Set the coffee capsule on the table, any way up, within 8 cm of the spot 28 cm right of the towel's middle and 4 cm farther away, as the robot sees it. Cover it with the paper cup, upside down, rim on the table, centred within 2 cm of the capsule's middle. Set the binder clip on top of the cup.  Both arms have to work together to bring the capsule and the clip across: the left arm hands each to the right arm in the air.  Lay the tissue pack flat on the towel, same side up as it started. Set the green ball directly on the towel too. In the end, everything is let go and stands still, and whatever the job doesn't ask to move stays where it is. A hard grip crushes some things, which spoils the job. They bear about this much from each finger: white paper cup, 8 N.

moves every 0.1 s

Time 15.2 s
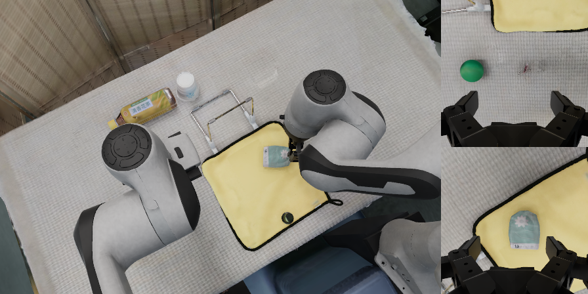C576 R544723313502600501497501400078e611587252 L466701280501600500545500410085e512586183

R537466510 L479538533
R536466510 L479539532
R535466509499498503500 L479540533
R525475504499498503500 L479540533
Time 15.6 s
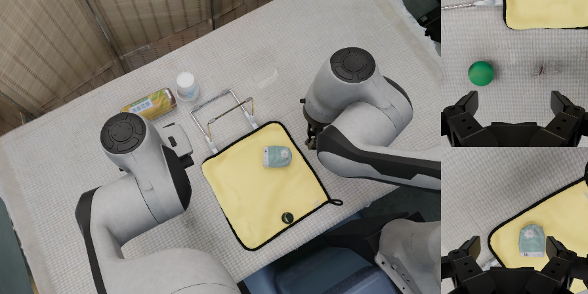C576 R553714318502600501497501400078e619586245 L461711288501600500544500410085e505587197

R516485499499498503500 L479540533499503500500
R508494494499498502500 L479541533
R504499492499498502500 L480541533
R503500492499498502500 L484531525
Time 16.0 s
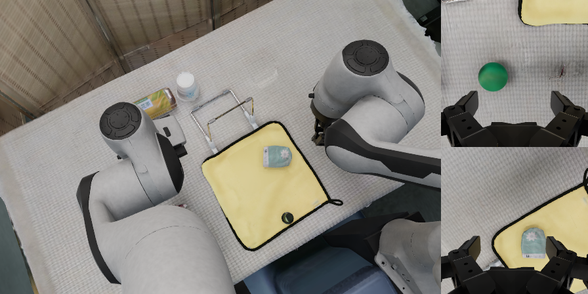C576 R556711318502600501497501400078e622586242 L457721295501600499543499410085e499589210

R503500493499498502500 L485530523
R502499494 L487527520
R501498497 L487526519501502501500
R501498499 L490521515
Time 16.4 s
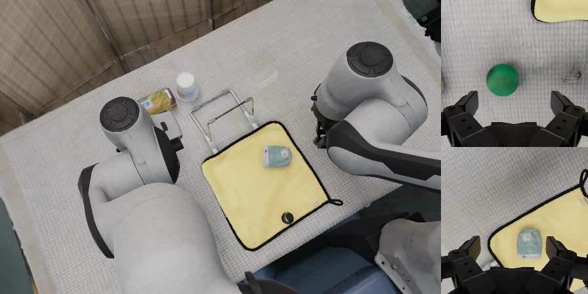C576 R556711317501600500499500400078e622586241 L454727300500600499543499410085e496592218

L492520512
L493519509
L494518507
R499501501 L494517507
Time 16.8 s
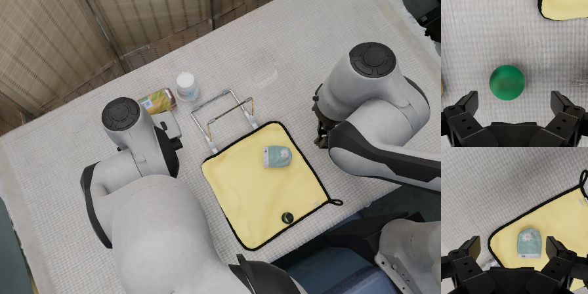C576 R557711317500600500499500400078e623586240 L454732301500600499542499409085e494594221

R498501501 L495516506
R498501501 L495515506
R498501501 L495515506
R499501501 L495514506
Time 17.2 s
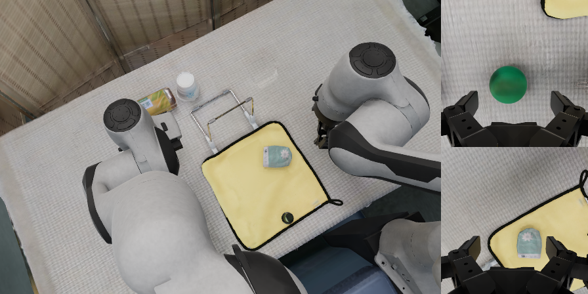C576 R557711317500600500499500400078e623586240 L453735302500600499542499409085e493595224

R499501501 L495511506
R499501501 L495509505
R499501501 L496506505
R499501501 L496505504
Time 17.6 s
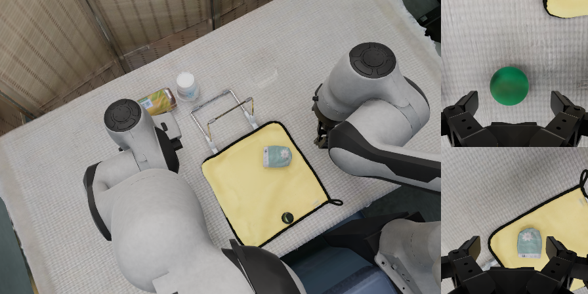C576 R556711317500600500499500400078e623586240 L453736302500600499542499409085e492596225

L496505504
L496505503
L497505503
L498504502
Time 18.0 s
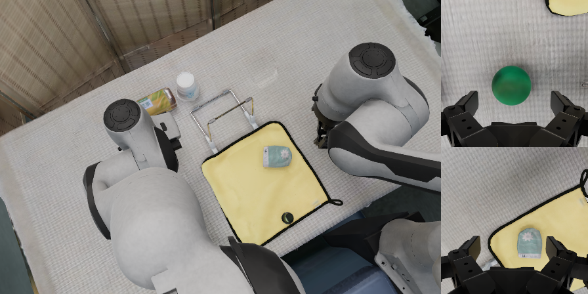C576 R556711317500600500499500400078e623586240 L452737303500600500541500409085e492596226

L499502501
hold
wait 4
L500507501
L499516502
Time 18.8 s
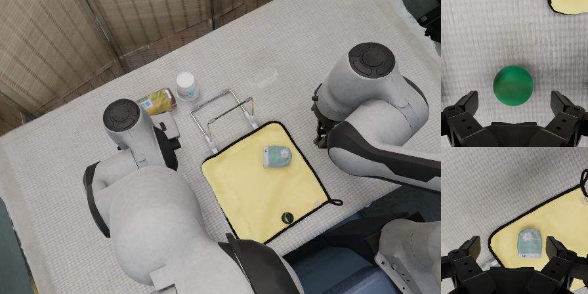C576 R556711317500600500499500400078e623586241 L452738303500600500541500409085e491597227

L499523501
L499526501
L499525501
L499517502
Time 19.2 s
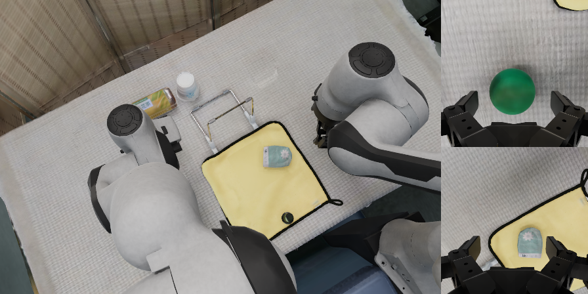C576 R556711317500600500499500400078e623586241 L452744303500600500541500409085e490600230

L499513502
L499510503
L499510502
L499511502
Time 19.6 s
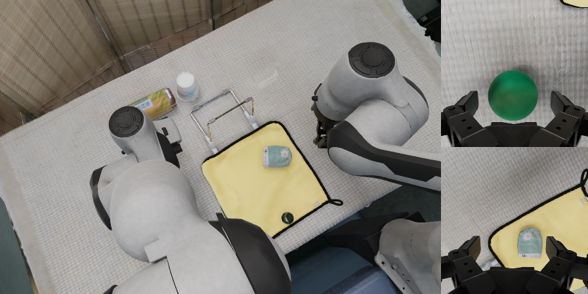C576 R556711317500600500499500400078e623586241 L452746303500600500541500409085e489601232

L499512501
L499512502
L499509502
L499506502
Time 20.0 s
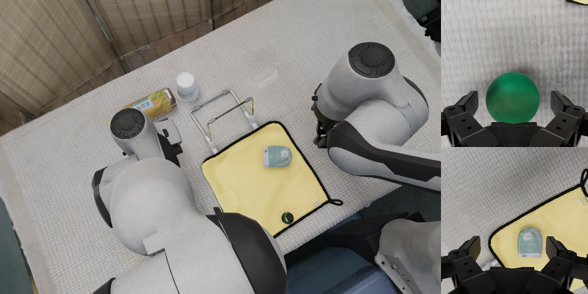C576 R556711317500600500499500400078e623586241 L452749303500600500541500409085e488602234

L500503502
L500501501
L500501501500500500460
L500501501500500500460
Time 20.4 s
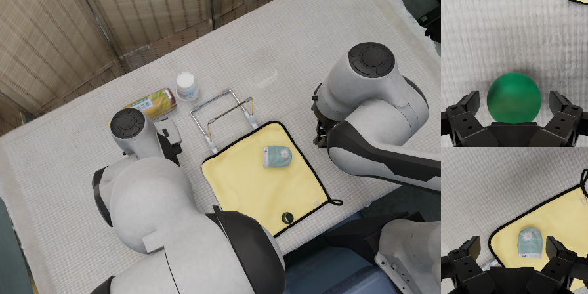C576 R556711317500600500499500400078e623586241 L451750304500600500541500409082e488603234

L500501500500500500460
L500501500500500500460
L501500500500500500460
L501500500500500500460
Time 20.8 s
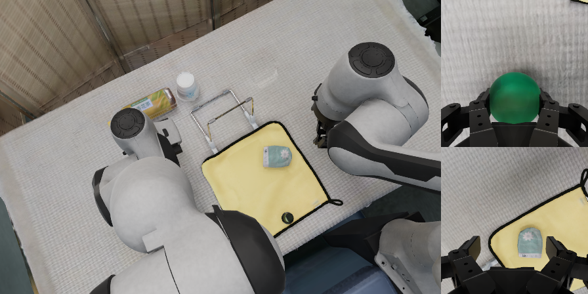C576 R556711317500600500499500400078e623586241 L451750304500600500541500409048e488603235

L500500500500500500460
L501500500500500500460
L500500500500500500460
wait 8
L502486499
L503473499
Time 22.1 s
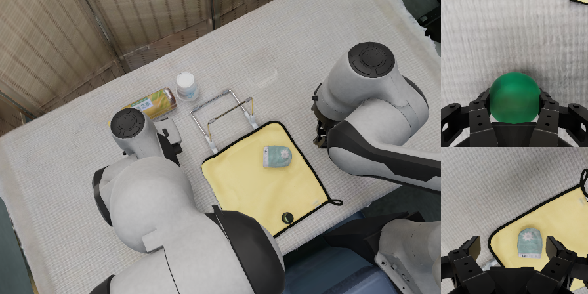C576 R556711317500600500499500400078e623586241 L451750304500600500541500409048e488603234

L514467496
L526463492
L539469485
L548478480
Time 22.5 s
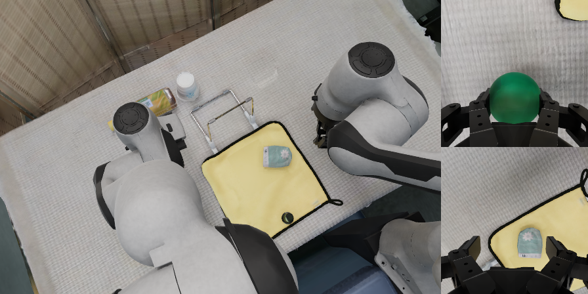C576 R556711317500600500499500400078e623586241 L454744306500600502540502408048e490600231

L553486476
L553490475
L551491476
L549491477
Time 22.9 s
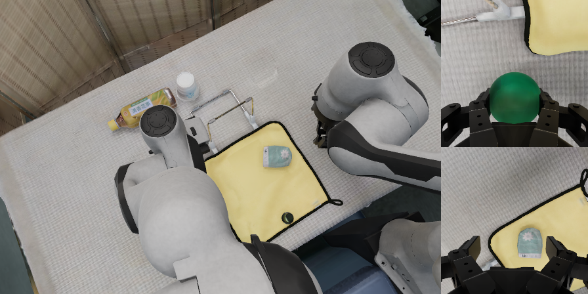C576 R556711317500600500499500400078e623586241 L469742302501600500540499408048e495596227

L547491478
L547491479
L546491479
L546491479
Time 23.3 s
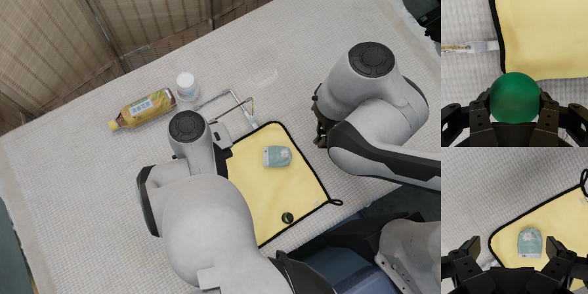C576 R556711317500600500499500400078e623586241 L482742299501600499540499408048e500594224

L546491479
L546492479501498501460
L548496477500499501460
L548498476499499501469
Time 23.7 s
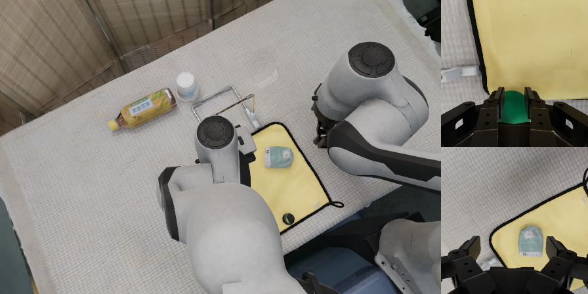C576 R556711317500600500499500400078e623586241 L495741296501600500540500408025e504592220

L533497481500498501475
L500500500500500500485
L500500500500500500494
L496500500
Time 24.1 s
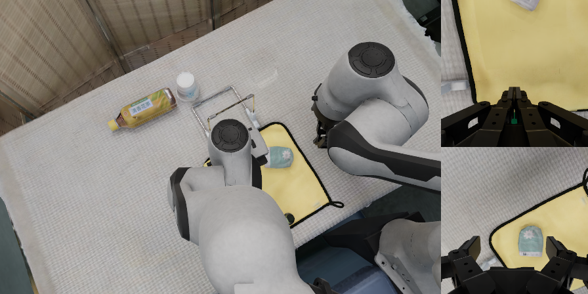C576 R556711317500600500499500400078e623586241 L502741295501600500540499408001e506592220

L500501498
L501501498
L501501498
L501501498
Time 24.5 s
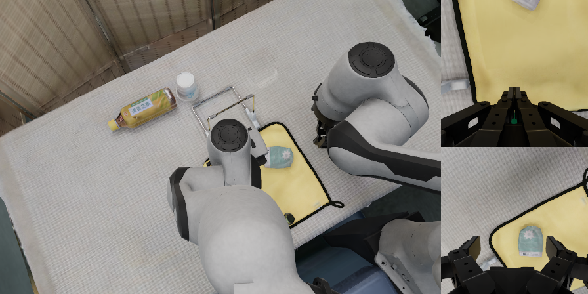C576 R556711317500600500499500400078e623586241 L502741294501600500540499408001e506592220

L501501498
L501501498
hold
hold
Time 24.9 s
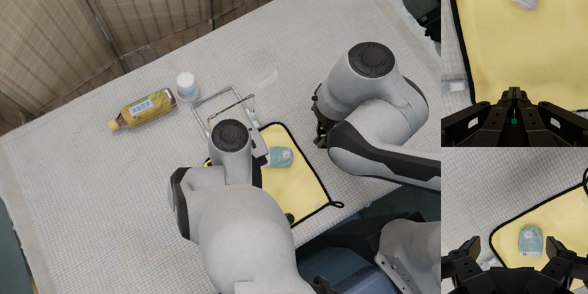C576 R556711317500600500499500400078e623586241 L502742294501600499539499408001e506592220

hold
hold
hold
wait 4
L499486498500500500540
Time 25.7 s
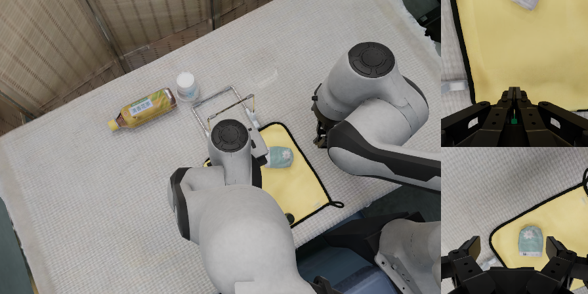C576 R556711317500600500499500400078e623586241 L502742294501600499540499408003e506592220

L498473497500500500540
L490466490500501500540
L482462484500503501540
L475469477501504501540
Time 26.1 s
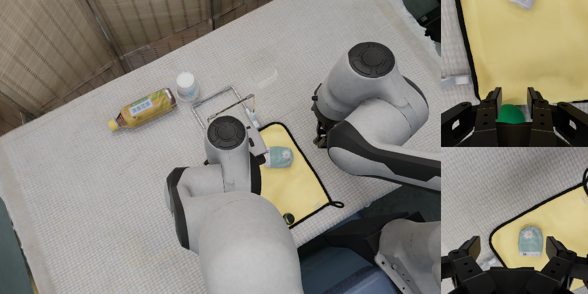C576 R556711317500600500499500400078e623586241 L500736293502600499538498407036e506590215

L473478473501504502540
L475486472500503501540
L482491477500502501536
L487497483500502501526
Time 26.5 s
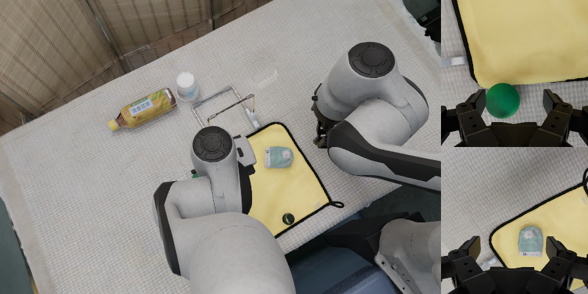C576 R556711317500600500499500400078e623586241 L494733287501600499535499406072e506588208

L490501488500502501517
L491503491500501501508
L491504493
L491505494
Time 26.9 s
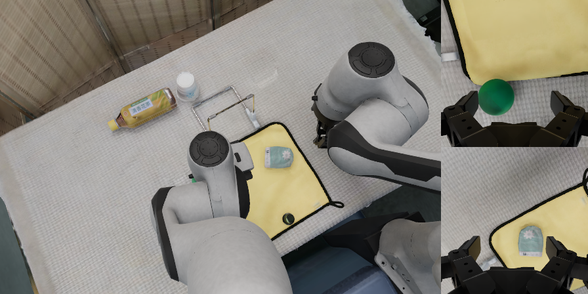C576 R556711317500600500499500400078e623586241 L493734285501600498534498406085e506588207

L490507496502501501500
L490508496
L491507498
L492506499
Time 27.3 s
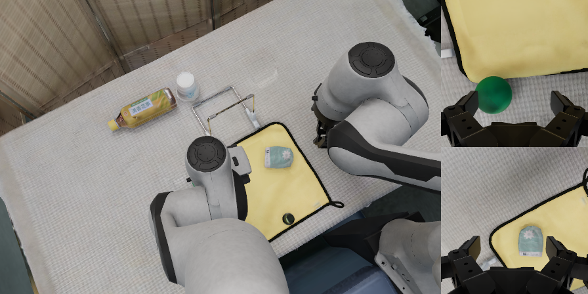C576 R556711317500600500499500400078e623586241 L492735283501600499533498406085e506588208

L494504500
L495502501
L495502501
L495501501
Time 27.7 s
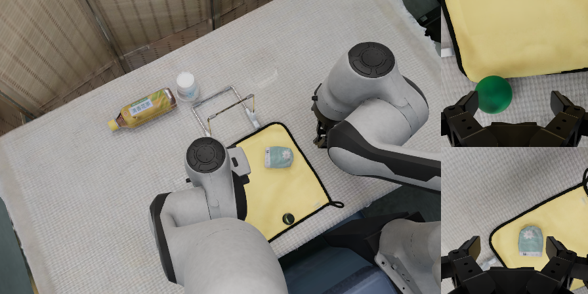C576 R556711317500600500499500400078e623586241 L491736283501600499533499406085e506588208

L495501501
L497501500
hold
hold
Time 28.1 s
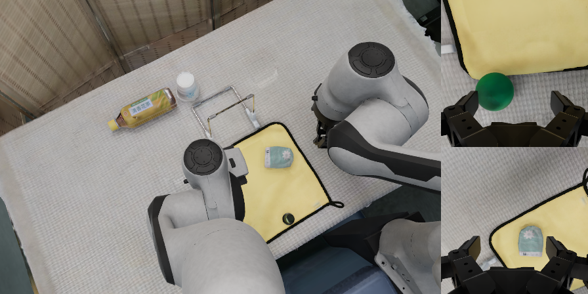C576 R556711317500600500499500400078e623586241 L490736283501600500534500406085e505588208

hold
hold
hold
hold
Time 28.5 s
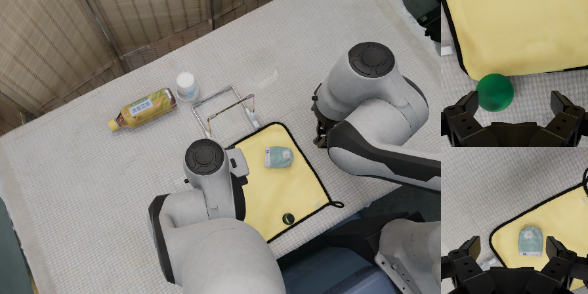C576 R556711317500600500499500400078e623586241 L490736283501600500533500405085e505588208

hold
L494502507
L488504513
L484509518
L481513522
L485520518
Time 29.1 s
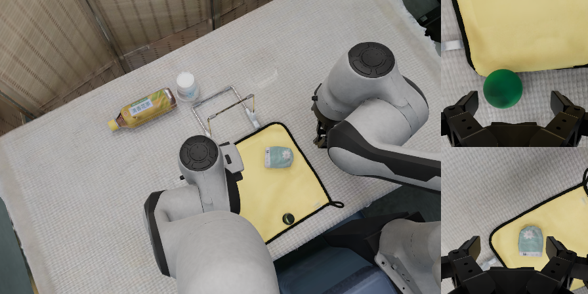C576 R556711317500600500499500400078e623586241 L487738287500600501534501406085e504589212

L489523514
L493524509
L495517506
L496514506
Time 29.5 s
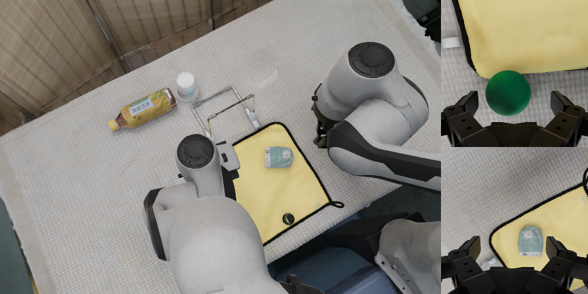C576 R556711317500600500499500400078e623586241 L486744288500600500534500406085e502592219

L496510506
L495509506
L495510505
L495511505
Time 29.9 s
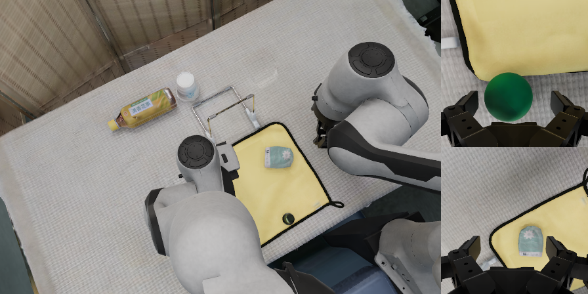C576 R556711317500600500499500400078e623586241 L486746288501600500534500406085e501593222

L495511504
L495508505
L495505505
L495502505
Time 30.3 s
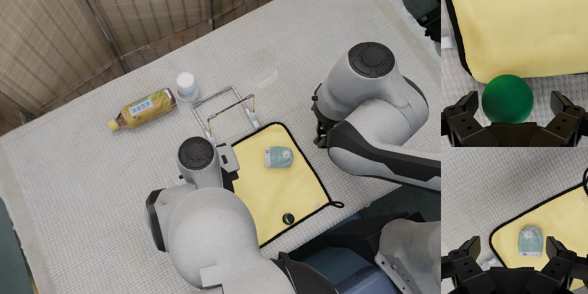C576 R556711317500600500499500400078e623586241 L486749288501600500534500406085e500594224

L495501505
L495500505500501501460
L496500504500501501460
L498500502499501501460
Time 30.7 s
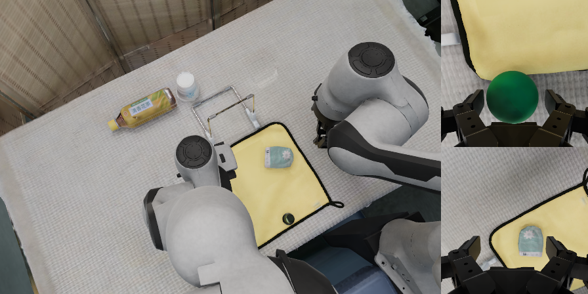C576 R556711317500600500499500400078e623586241 L484748289500600500534500406072e500594225

L501501501499501500460
L503501500499501500460
L504500499499500500460
L503500499499500500460
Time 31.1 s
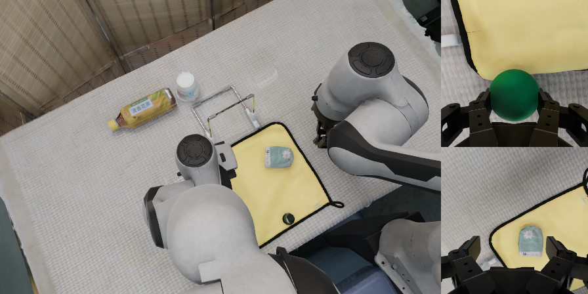C576 R556711317500600500499500400078e623586241 L484749290500600500533500405049e500595225

L502500499499500500460
L501500499499499499460
hold
hold
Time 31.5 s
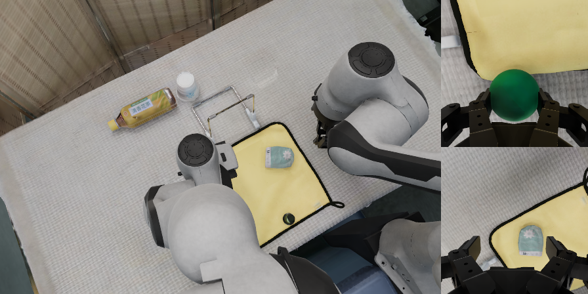C576 R556711317500600500499500400078e623586241 L485749290500600500532500405049e500595225

hold
hold
hold
hold
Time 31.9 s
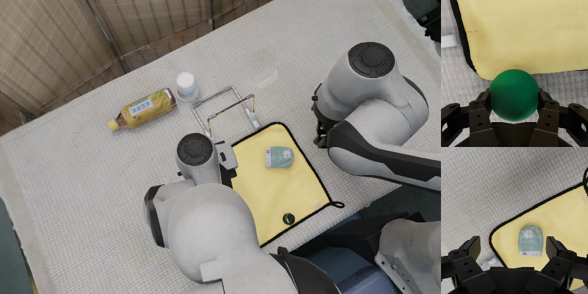C576 R556711317500600500499500400078e623586241 L485749290500600499533499406049e500595225

hold
hold
L502487499
L505475499
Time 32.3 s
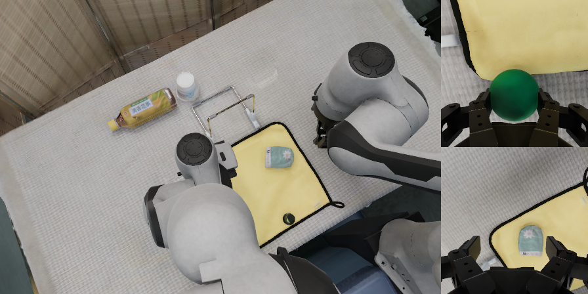C576 R556711317500600500499500400078e623586241 L485749289501600499534498406049e500594225

L515469499
L525466500
L535472499
L542480496
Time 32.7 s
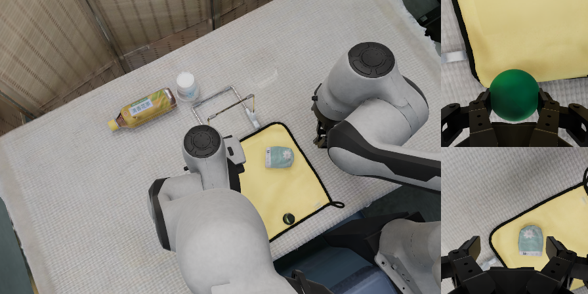C576 R556711317500600500499500400078e623586241 L489743291501600498532498405049e502592220

L546487493
L547492492
L533493492
L528495493
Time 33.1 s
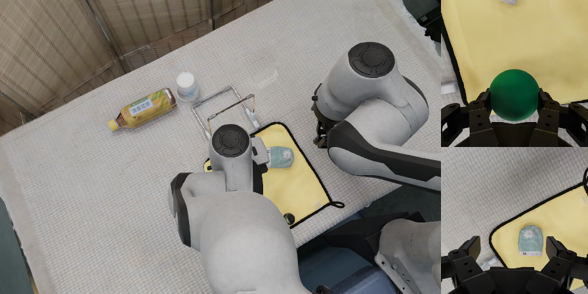C576 R556711317500600500499500400078e623586241 L504742290501600498532497405049e506591218

L523497494502498502490
L522498494502498502490
L518498495502499502490
L513502497503500502490
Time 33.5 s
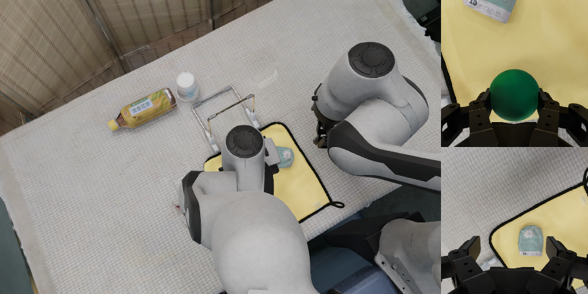C576 R556711317500600500499500400078e623586241 L509742290501600497533497406049e508591218

L507505498503500502490
L504508498503499502490
L504510499503499501490
L505511500503499501490
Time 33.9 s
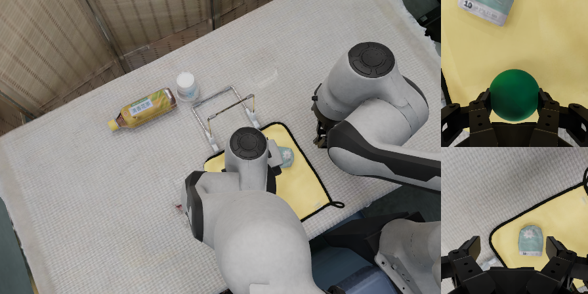C576 R556711317500600500499500400078e623586241 L511743289501600497533497406049e508592219

L505511500503500501490
L506511501503500501490
L505508501503500502490
L504505502504500502490
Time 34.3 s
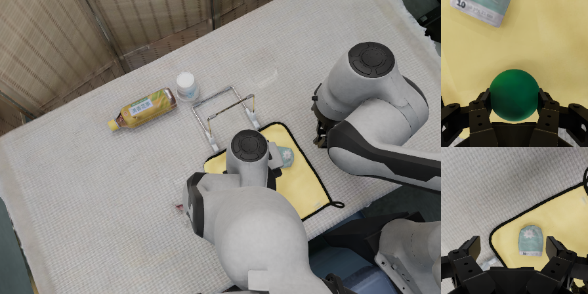C576 R556711317500600500499500400078e623586241 L512747288501600496533496406049e508593222

L503503503504500502490
L502501503504499501490
L501500502503499501490
L500500502503499501490
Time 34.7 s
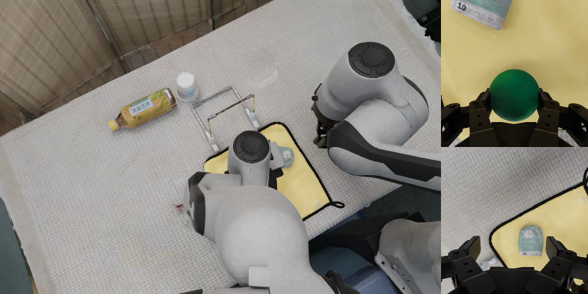C576 R556711317500600500499500400078e623586241 L512747289501600497533497406049e508593223

hold
hold
hold
hold
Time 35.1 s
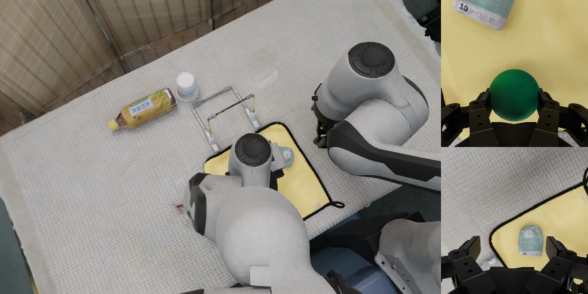C576 R556711317500600500499500400078e623586241 L512747289500600499533499406049e508593223

L500499499500500500530
L500499500500500500530
L500499500500500500530
L500499500500500500522
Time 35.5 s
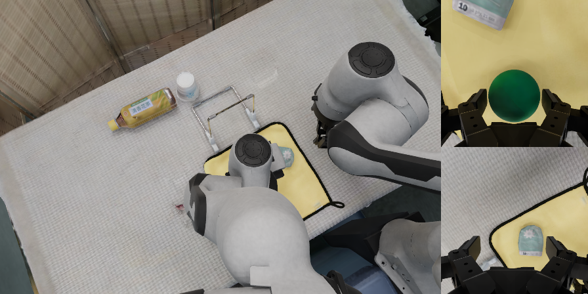C576 R556711317500600500499500400078e623586241 L512747289500600499533499406065e508593223

L500499500500500500513
hold
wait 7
L500486500
L500472500
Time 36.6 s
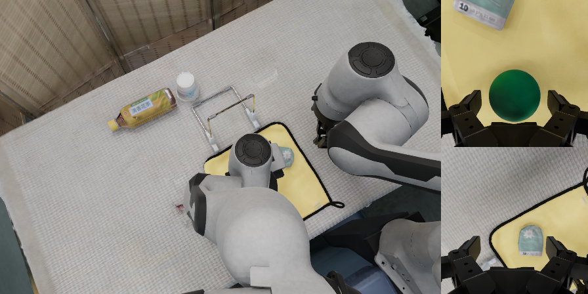C576 R556711317500600500499500400078e623586241 L512747289500600500533500406078e508593222

L500459500
L500450497
L507450491499501500476
L512454484499502500476
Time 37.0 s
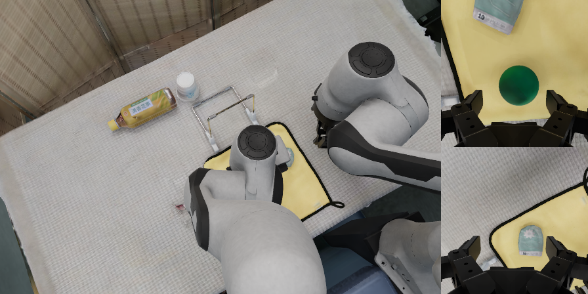C576 R556711317500600500499500400078e623586241 L513735290499600501534501406070e510589211

L522469474499502499479
L530482466499502499489
L534493461
L536498460
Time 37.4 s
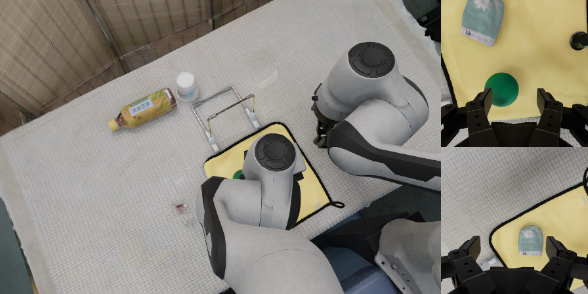C576 R556711317500600500499500400078e623586241 L521730284499600501532501405054e512587200

L536499461
L535499464
L535498465
L534498466
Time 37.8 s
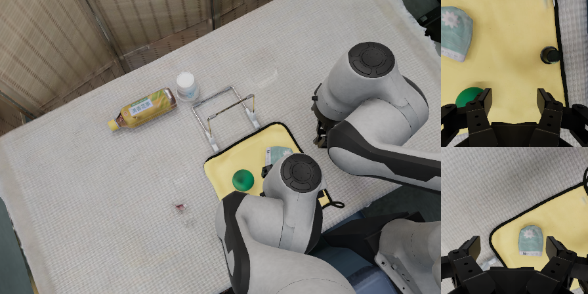C576 R556711317500600500499500400078e623586241 L530730275499600500532500405054e514586194

L534499466
L534500467
L524499475
L519506480
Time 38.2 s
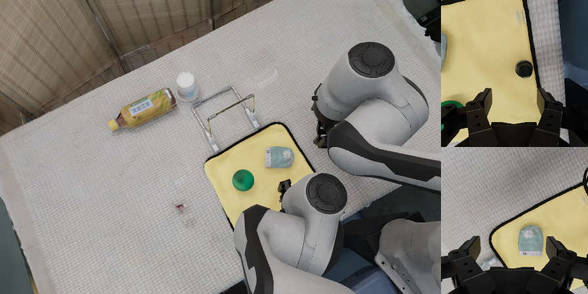C576 R556711317500600500499500400078e623586241 L540731265499600499532500405054e516586189

L515511484
L514515486
L512513489
L509516493
